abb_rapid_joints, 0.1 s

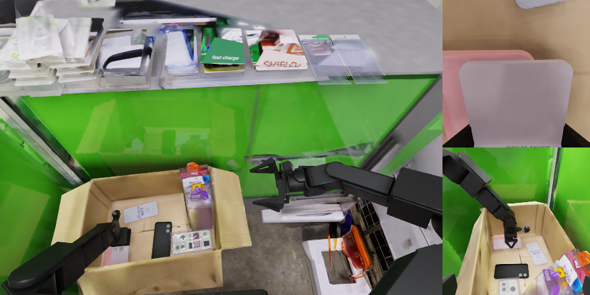R joints 71 130 -52 -102 -80 37 -19, 394 -89 490, 5 98 -21, 100 -5 -2, 99. L joints 47 -52 -94 66 95 15 -43, 371 431 36, 0 0 -100, 6 -100 0, 67. Camera 92 50 1140, 56 -6 -83, -6 -100 3
T_ROB_R: MoveAbsJ [70.5,130.3,-51.9,-102.3,-79.6,36.6,-18.5], vmax, fine, tool0;
T_ROB_R: g_MoveTo 99.0;
T_ROB_L: MoveAbsJ [46.9,-52.4,-94.2,65.6,94.8,15.0,-42.6], vmax, fine, tool0;
T_ROB_L: g_MoveTo 67.4;

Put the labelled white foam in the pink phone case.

T_ROB_L: g_MoveTo 62.5;
